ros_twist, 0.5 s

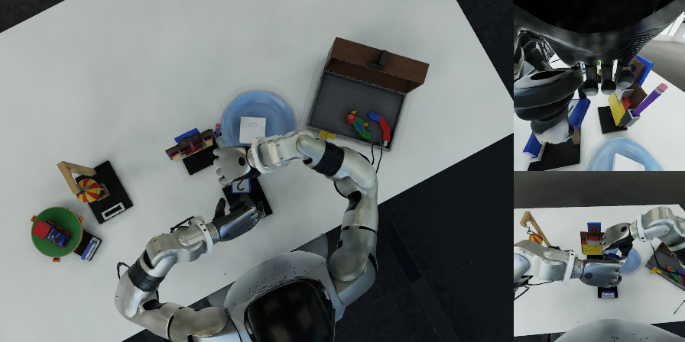R 265 -20 168, -14 -5 -99, -27 -96 8, 39, tips -9 -62 138, -7 -115 135, 5 -76 88, 19 -80 86, 30 -85 75. L 212 3 172, 62 -27 -74, -45 -89 -5, 66, tips -9 59 138, -10 140 133, 7 79 84, 22 81 85, 36 82 77. Camera 183 -22 1339, 6 -3 -100, -40 -92 0

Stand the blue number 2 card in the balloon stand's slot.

right_twist: {linear: {x: 0.000, y: 0.000, z: 0.000}, angular: {x: 0.00, y: 0.00, z: 0.00}}
right_gripper: {position: 0.000}
right_thumb: {thumb_x: 0.000, thumb_y: 0.000, thumb_z: 0.000}
right_index: {index_x: 0.000, index_y: 0.000, index_z: 0.000}
right_middle: {middle_x: 0.000, middle_y: 0.000, middle_z: 0.000}
right_ring: {ring_x: 0.000, ring_y: 0.000, ring_z: 0.000}
right_little: {little_x: 0.000, little_y: 0.000, little_z: 0.000}
left_twist: {linear: {x: 0.001, y: 0.001, z: -0.001}, angular: {x: 0.00, y: 0.00, z: 0.00}}
left_gripper: {position: 0.064}
left_thumb: {thumb_x: 0.000, thumb_y: 0.000, thumb_z: 0.000}
left_index: {index_x: 0.000, index_y: 0.000, index_z: 0.000}
left_middle: {middle_x: 0.000, middle_y: 0.000, middle_z: 0.000}
left_ring: {ring_x: 0.000, ring_y: 0.000, ring_z: 0.000}
left_little: {little_x: 0.000, little_y: 0.000, little_z: 0.000}
